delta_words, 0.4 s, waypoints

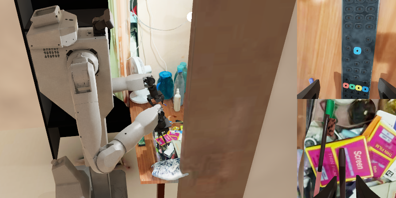R 94 1236 1430, 19 96 21, 94 -24 25, 22. L 67 1284 1801, 28 96 -6, -91 25 -33, 69. Camera 1330, 0 56 83, 100 0 0

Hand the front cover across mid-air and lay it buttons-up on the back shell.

R left 1 up 5 near 3 tipaway 1 open 1 L left 1 tipaway 0 open 1
